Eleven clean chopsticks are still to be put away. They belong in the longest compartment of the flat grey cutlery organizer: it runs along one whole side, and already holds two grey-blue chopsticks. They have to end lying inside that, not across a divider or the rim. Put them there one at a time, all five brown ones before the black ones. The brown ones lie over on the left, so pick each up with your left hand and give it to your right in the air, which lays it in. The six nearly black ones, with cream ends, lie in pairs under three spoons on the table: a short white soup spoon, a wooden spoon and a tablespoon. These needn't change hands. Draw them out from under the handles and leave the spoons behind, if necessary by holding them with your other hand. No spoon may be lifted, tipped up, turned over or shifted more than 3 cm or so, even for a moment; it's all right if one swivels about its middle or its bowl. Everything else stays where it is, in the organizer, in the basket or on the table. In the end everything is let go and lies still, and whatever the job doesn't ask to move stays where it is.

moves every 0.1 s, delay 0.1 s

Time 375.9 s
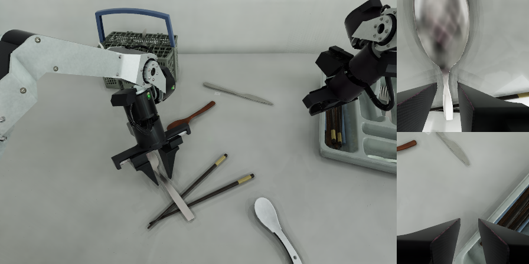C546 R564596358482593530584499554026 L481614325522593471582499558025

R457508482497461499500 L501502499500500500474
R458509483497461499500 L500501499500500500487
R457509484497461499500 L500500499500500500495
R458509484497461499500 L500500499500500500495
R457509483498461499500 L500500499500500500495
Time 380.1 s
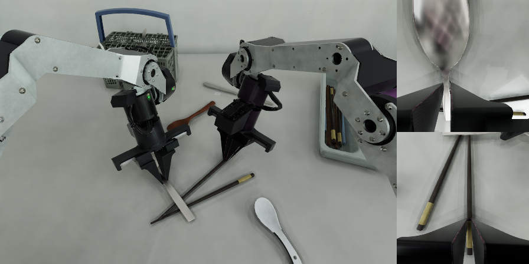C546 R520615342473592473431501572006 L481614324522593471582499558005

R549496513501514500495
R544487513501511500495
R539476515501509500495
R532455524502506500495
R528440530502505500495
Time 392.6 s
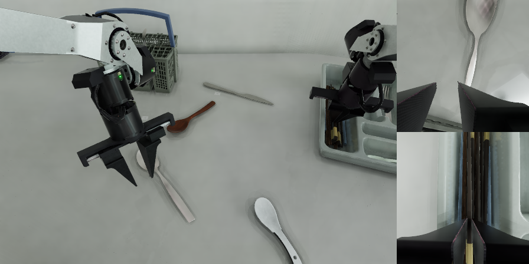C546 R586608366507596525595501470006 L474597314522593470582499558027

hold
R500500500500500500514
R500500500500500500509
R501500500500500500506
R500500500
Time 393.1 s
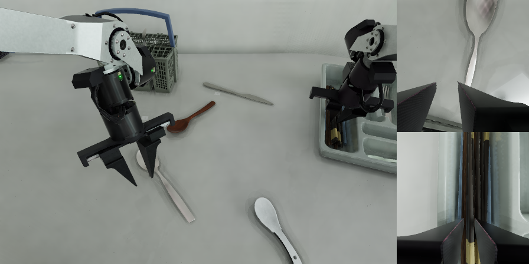C546 R586608366507596525595501470015 L474597314522593470582499558027

hold
hold
R500488500
R500476500
R500455497501500500515
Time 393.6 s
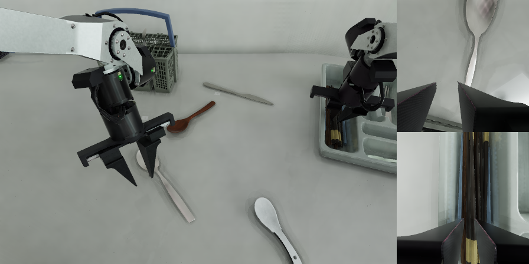C546 R586605366507597525595501470015 L474597314522593470582499558027

R500441493501500500515
R499447490501500500509
R499460490
R499481492
R499495496
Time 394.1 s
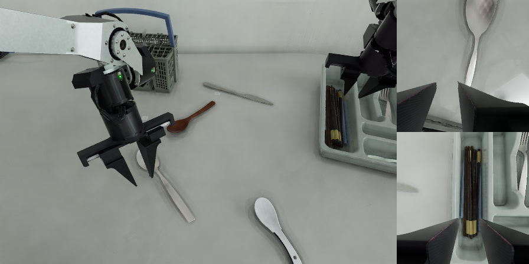C546 R586584362508596527595501470030 L474597314522593470582499558027

R499501498
R500502498
R500503498
R500503498
R500502498
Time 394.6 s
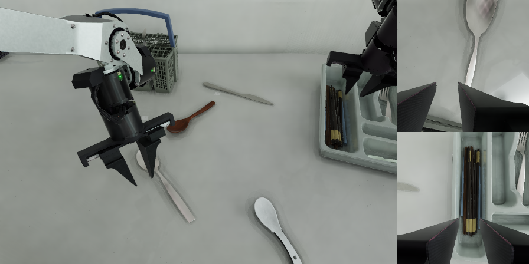C546 R586584362508596526595501470030 L474597314522593470582499558027

hold
hold
hold
hold
hold
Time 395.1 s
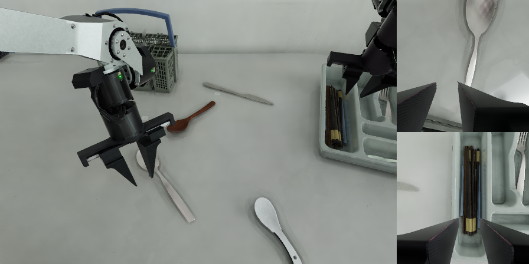C546 R586584362508596526595501470030 L474597314522593470582499558027

hold
hold
hold
hold
hold
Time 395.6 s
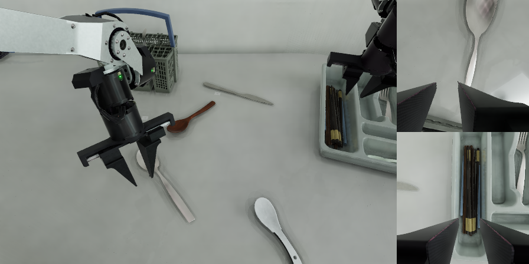C546 R586584361508596526595501470030 L474597314522593470582499558027

done
